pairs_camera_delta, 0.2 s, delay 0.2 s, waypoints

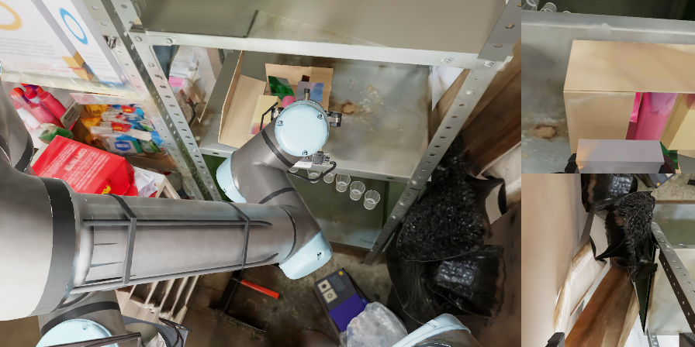R 454 -60 353, 19 2 98, -97 -15 19, 88. L 104 -135 781, 14 -24 96, -99 -10 12, 60. Camera 744, -10 -48 -87

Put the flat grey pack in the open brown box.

L: position x=-73 y=-17 z=+33 rotation rx=-0.8 ry=+2.0 rz=+1.4 grip=-41
